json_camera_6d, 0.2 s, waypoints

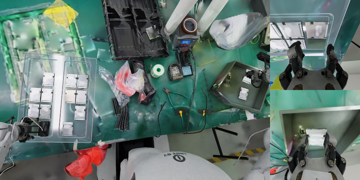R 676 -81 1004, -5 -5 100, 94 32 7, 56. L -510 188 835, -4 8 100, -4 100 -8, 79. Camera 970, 15 -8 -99
{"right": {"position": [0.676, -0.081, 1.004], "rotation": [0.323, -0.946, -0.032, 0.945, 0.320, 0.069], "gripper": 0.056}, "left": {"position": [-0.510, 0.188, 0.835], "rotation": [0.998, 0.046, 0.039, -0.043, 0.996, -0.079], "gripper": 0.079}}

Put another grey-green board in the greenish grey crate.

{"right": {"position": [0.679, -0.081, 1.015], "rotation": [0.324, -0.945, -0.034, 0.945, 0.322, 0.053], "gripper": 0.039}, "left": {"position": [-0.521, 0.193, 0.841], "rotation": [0.996, 0.047, 0.071, -0.041, 0.995, -0.090], "gripper": 0.079}}
